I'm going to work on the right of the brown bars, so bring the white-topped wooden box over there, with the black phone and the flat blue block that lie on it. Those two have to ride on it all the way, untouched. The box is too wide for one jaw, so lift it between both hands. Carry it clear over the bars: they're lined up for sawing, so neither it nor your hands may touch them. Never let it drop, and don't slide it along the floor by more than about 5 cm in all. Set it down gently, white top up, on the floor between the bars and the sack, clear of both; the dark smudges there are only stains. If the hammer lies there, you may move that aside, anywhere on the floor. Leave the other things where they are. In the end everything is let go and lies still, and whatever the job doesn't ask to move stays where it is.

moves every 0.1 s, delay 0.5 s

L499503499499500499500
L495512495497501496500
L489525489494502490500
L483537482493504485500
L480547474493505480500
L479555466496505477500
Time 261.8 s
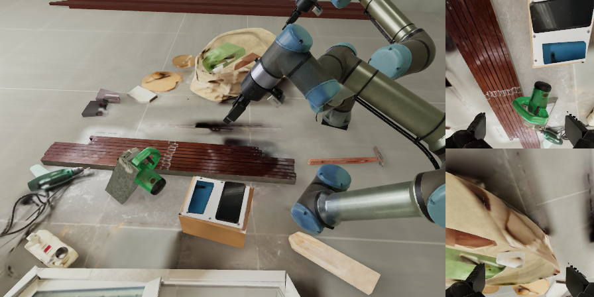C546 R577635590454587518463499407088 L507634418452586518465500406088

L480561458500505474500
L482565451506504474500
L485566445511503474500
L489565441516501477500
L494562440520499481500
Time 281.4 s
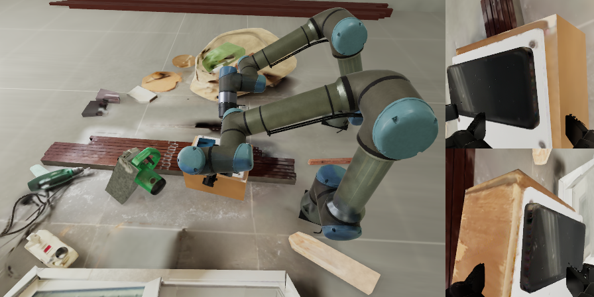C546 R506696441499565424497424435088 L499693415521579558474562426088

R500493497 L500498503
R500493497 L500498503
R500493497 L500498503
R500493497 L500498503
R500493497 L500498503
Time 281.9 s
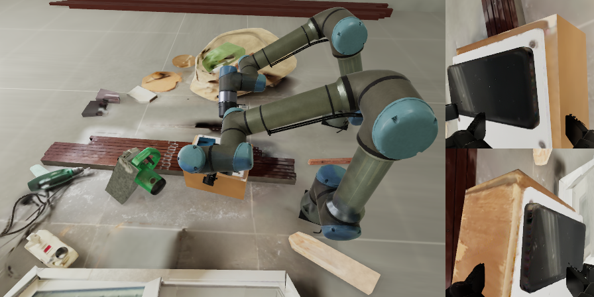C546 R506696442499565424497424435088 L499693416521579558474562426088

R500493497 L500498503
R500493497 L500498503
R500493497 L500498503
R500493497 L499498503
R500493497 L499498503
R500493497 L500498503
R500493499 L500498505
R500493500 L500498507
R500493503 L500498510
R501493505 L500498512
R501492507 L500498514
R502492508 L501497514
R501492507 L501497514
R501493508 L501497514
R501494508 L500498514
R501493508 L501498514
R501493508 L501498514
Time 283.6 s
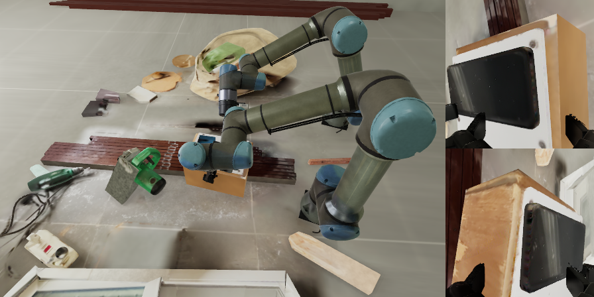C546 R506695446499565424497424435088 L499693420521579558474562426088

R501493508 L501498514
R501494508 L500498514
R501494507 L500497514
R501494508 L501497514
R501493508 L501497514
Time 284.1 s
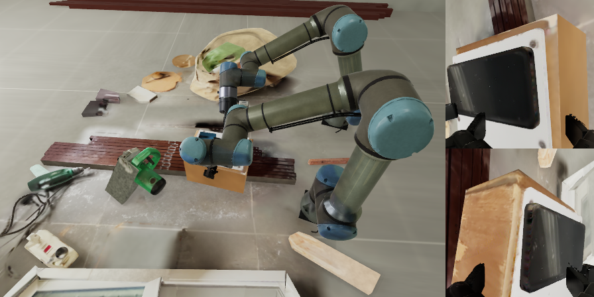C546 R506695451499565424497424435088 L499693425521579558474562426088

R501493508 L501498514
R501493508 L500498514
R501494508 L501498514
R501494508 L501497514
R501494507 L501498514
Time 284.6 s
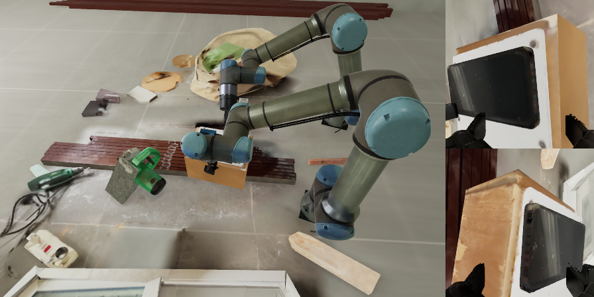C546 R507695456499565424497424435088 L499693430521579558474562426088

R501494508 L501497514
R501494508 L501498514
R501494508 L501498515
R501493508 L501498514
R501493508 L501497514
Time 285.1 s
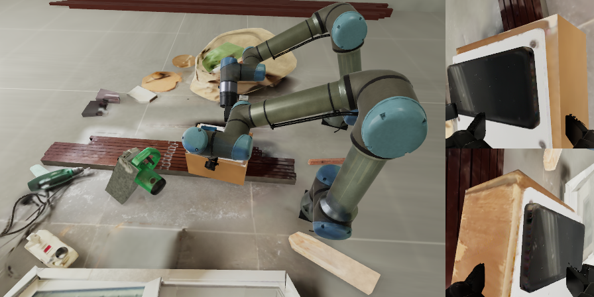C546 R507695461499565424497424435088 L500693435521579558474562426088

R501494508 L501498514
R500495508 L501498514
R500495508 L501498514
R501494508 L501498514
R501494508 L501498515
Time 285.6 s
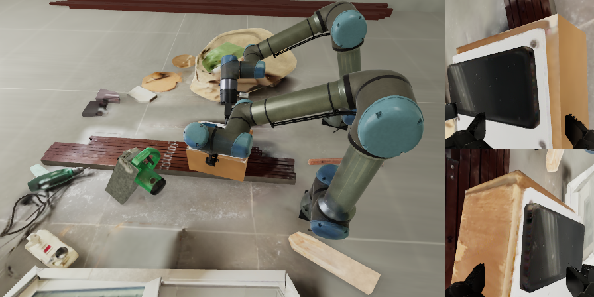C546 R508695466499565424497424435088 L500693439521579558474562426088

R501494508 L501498515
R501495508 L501498515
R501494508 L502498514
R501495508 L502498514
R501495507 L502498514
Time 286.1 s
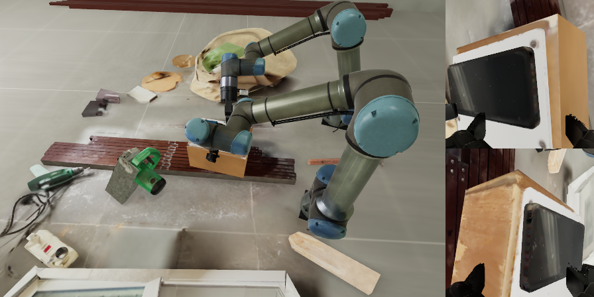C546 R508695471499565424497424435088 L500693445521579558474562426088

R500495504 L501498511
R501494503 L501498510
R500494503 L501498510
R500494504 L501498511
R500495501 L501498508
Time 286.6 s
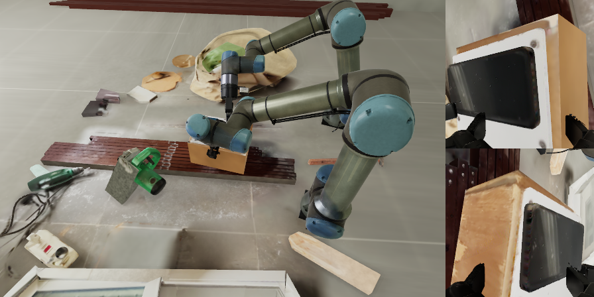C546 R508695475499565424497424435088 L501693449521579558474562426088

R500494501 L501498508
R500494501 L501498508
R500494502 L501498509
R500494502 L501498508
R500494501 L501498507
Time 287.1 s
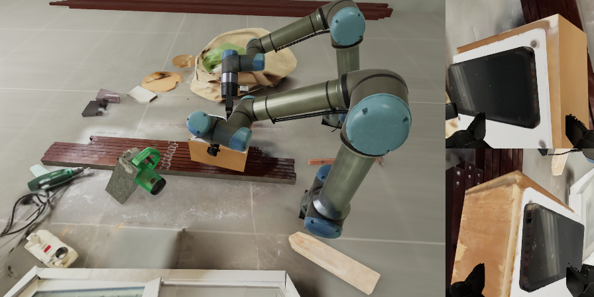C546 R508695478499565424497424435088 L501693452521579558474562426088

R500495501 L501498507
R500495500 L500498507
R500495500 L500498507
R501494500 L500498507
R501494500 L500497507
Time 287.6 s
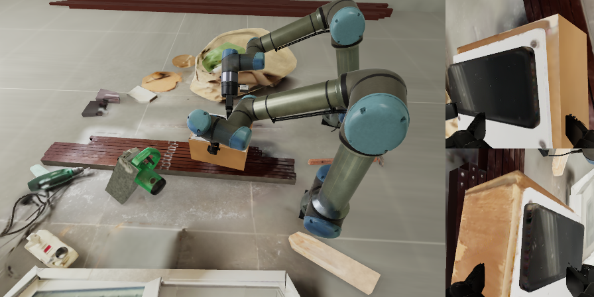C546 R508695480499565424497424436088 L501693454521579558474562426088

R500495500 L500498507
R500495500 L500498506
R500495499 L500498506
R500495499 L501497506
R500495499 L501497506
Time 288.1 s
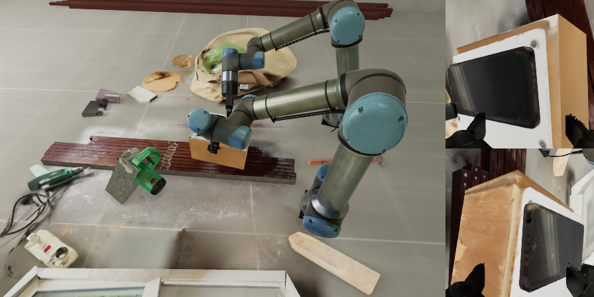C546 R509695481499565424497424435088 L501693455521579558474562426088

R500495500 L501497506
R500495500 L501497507
R500495500 L501498507
R500495499 L500498506
R500494498 L500498505
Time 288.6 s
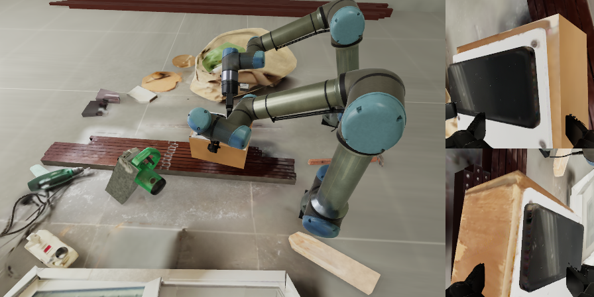C546 R509695483499565424497424435088 L501693456521579558474562426088

R500494497 L500498504
R500494497 L500497504
R500494497 L500497504
R500494497 L500497504
R500495497 L500497504
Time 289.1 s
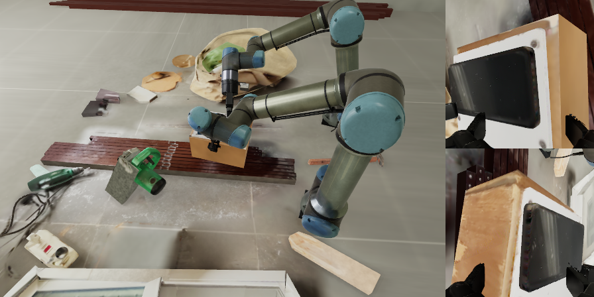C546 R509695483499565424497424435088 L501693457521579558474562426088

R500495497 L500497504
R500495497 L500497504
R499495497 L500497504
R499495497 L500497504
R499495497 L500497504
R499495497 L500497504
R499495497 L500497504
R500495499 L500497505
R500495501 L500497507
R500495504 L501497510
R500495505 L501497512
R500495507 L501497514
R501494508 L501498514
R501494508 L501498515
R500494508 L501497515
R500495508 L501497514
R500495508 L501497515
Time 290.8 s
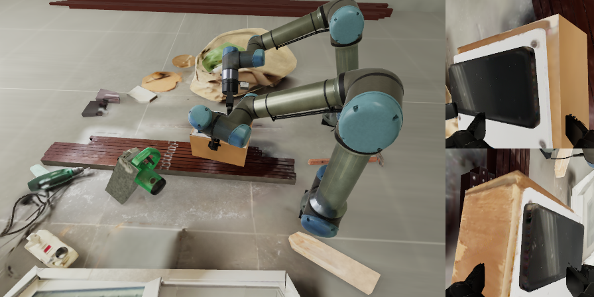C546 R509696487499564424497424436088 L502693460521579558474562426088

R500494508 L501497515
R500494508 L500497515
R500494508 L500496515
R500495509 L500496515
R500495509 L501496515
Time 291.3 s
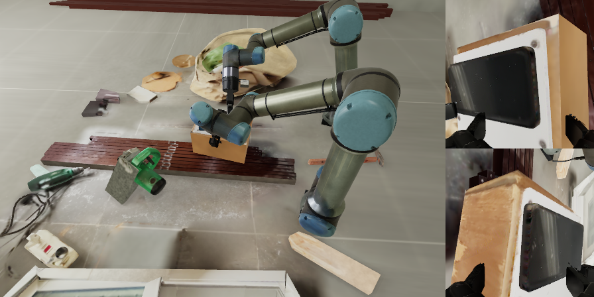C546 R510696492499564424497424436088 L502693465521579558474562426088

R500494509 L501497515
R500494508 L501497515
R500494508 L501497515
R500495508 L501496515
R500495508 L501496515
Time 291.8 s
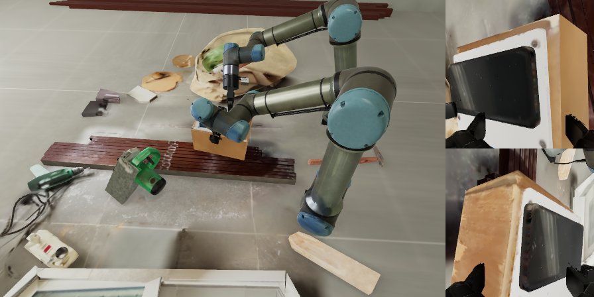C546 R510696497499564423497423436088 L503693470521579558474562426088

R500495508 L501496515
R500494508 L500496515
R500494509 L500496515
R500495509 L500496515
R500495509 L501497515
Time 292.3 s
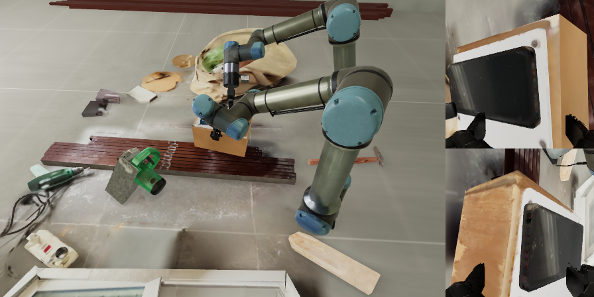C546 R511696501499564423497423436088 L503693475521579558474562426088

R500495509 L501497515
R500495508 L501497515
R500495508 L501496515
R500495508 L501496515
R500495509 L501496515
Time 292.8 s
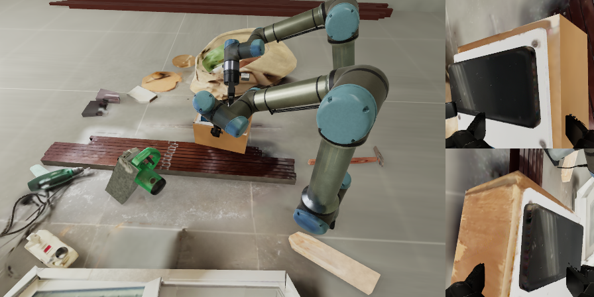C546 R511696506499564423497423436088 L503693479521579558474562426088

R500496509 L501497515
R499496508 L501497515
R499497508 L501498515
R500497508 L501498515
R500499508 L501498515
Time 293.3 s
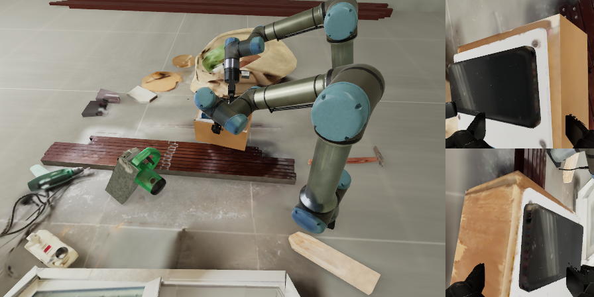C546 R512695511499564423497423436088 L504693484521579558474562426088

R500499507 L501498514
R499499504 L501497511
R500499504 L501497510
R499499504 L501498510
R500499505 L500498512
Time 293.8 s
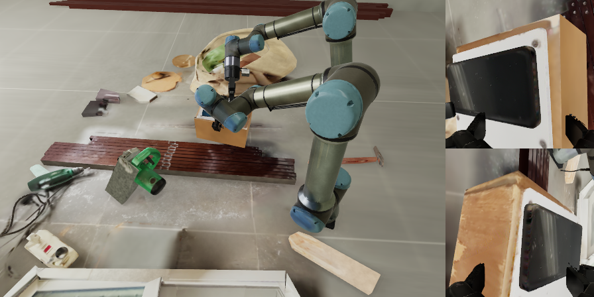C546 R512696516499564424498424436088 L504694489521579558474562425088

R499499502 L500498509
R500499501 L500497508
R499499501 L501498508
R500499502 L501498509
R500499502 L501498509
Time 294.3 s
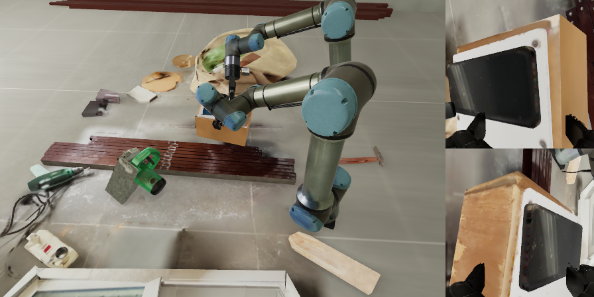C546 R512696519498564424498424436088 L505694493521579558474562425088

R499499501 L500497507
R499499501 L500498507
R499499500 L500498507
R500498501 L501498507
R500499500 L501497507
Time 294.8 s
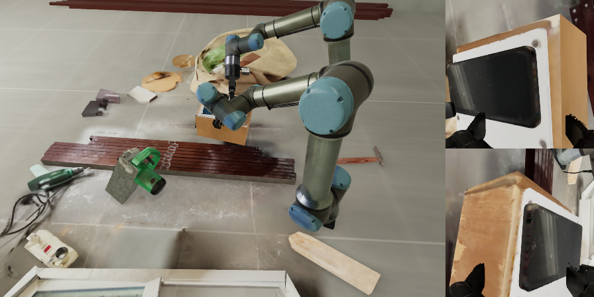C546 R512697521498564424498424436088 L505695494521579558474562425088

R500499500 L501497507
R499499500 L500498507
R499499500 L500498507
L500497506
R500498499 L501497506
